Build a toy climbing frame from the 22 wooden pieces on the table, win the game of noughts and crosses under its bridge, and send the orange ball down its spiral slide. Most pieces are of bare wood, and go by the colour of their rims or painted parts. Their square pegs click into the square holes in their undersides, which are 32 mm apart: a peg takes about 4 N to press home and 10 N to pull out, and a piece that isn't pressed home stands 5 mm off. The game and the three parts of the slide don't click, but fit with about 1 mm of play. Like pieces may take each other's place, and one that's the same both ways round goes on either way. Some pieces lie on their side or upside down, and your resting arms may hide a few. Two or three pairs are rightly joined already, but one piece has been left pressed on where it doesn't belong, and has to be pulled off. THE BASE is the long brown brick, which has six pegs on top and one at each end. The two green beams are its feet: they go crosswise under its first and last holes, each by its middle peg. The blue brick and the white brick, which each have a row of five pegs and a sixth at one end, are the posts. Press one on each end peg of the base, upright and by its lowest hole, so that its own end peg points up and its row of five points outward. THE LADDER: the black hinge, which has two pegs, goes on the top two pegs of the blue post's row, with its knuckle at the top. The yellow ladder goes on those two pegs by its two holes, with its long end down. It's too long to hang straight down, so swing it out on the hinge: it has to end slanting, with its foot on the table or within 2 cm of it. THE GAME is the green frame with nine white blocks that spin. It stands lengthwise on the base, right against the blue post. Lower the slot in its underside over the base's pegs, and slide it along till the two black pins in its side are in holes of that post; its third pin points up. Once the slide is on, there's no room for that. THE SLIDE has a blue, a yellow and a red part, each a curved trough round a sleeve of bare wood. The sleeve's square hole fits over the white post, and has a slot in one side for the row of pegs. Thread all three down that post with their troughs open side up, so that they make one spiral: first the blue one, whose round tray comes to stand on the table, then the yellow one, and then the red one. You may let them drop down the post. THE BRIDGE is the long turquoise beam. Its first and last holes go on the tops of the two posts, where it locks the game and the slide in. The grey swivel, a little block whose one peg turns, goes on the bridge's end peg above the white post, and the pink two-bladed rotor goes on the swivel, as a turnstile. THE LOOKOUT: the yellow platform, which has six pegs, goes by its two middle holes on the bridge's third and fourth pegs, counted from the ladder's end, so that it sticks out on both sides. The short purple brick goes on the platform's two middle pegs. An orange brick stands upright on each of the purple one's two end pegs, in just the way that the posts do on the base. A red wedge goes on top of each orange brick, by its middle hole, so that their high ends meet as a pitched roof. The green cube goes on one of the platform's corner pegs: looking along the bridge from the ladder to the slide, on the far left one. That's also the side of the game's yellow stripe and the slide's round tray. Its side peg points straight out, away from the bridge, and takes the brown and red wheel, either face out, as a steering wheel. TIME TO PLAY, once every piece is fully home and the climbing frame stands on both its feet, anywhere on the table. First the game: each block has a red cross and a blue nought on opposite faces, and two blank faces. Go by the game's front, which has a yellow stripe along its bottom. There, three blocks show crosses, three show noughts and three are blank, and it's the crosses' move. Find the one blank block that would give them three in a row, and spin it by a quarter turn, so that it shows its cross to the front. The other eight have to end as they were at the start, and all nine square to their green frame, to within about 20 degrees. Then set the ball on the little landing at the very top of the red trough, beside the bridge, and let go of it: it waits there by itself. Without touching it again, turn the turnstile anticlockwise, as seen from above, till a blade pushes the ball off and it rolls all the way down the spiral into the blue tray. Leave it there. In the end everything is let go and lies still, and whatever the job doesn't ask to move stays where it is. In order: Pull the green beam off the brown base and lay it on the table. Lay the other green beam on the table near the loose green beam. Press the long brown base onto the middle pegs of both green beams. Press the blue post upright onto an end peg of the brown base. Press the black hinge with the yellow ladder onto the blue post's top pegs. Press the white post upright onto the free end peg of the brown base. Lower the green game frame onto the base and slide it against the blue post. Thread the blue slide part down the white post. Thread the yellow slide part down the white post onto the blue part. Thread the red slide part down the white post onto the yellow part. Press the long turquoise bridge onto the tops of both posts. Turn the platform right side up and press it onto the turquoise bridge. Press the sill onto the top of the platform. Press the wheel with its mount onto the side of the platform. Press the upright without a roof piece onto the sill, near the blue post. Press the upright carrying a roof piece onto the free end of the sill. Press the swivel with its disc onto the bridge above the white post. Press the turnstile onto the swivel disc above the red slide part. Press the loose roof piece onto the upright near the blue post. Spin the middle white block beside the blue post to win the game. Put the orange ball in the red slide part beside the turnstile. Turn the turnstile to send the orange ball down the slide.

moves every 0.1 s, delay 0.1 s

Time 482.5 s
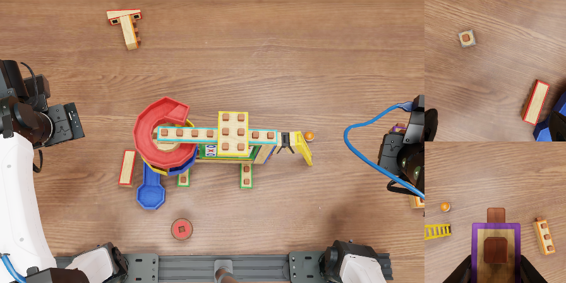C572 R583655299522585549597484483031 L418674311492595529595499531083

R464482512499472501490
R463484513499472501490
R462486513499472502490
R461488514498471502490
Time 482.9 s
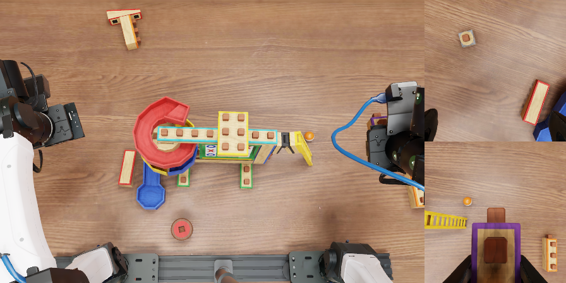C572 R573652303510587549598483510031 L418674311492595529595499531083

R460491514498471503490
R459492514498471503490
R457492513498471503490
R456492512498471504490
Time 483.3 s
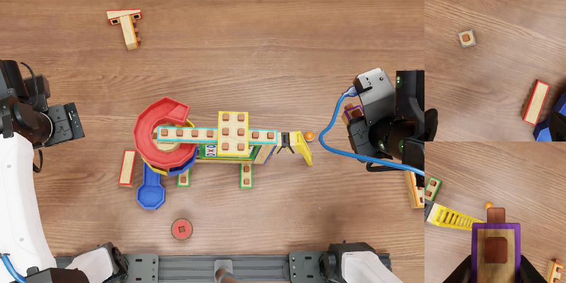C572 R563651307496589546592485537031 L418674311492595529595499531083

R455494511498471504490
R454495509498471504490
R453495507498471505490
R453495506498472505490
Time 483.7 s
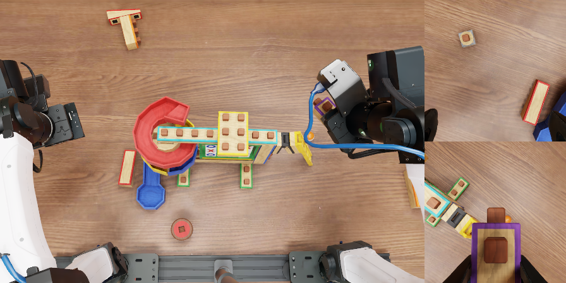C572 R551652311484590539578487561031 L418674311492595529595499531083

R452495505499472506490
R451496503499471506490
R451496501499471507490
R450496500499471507490
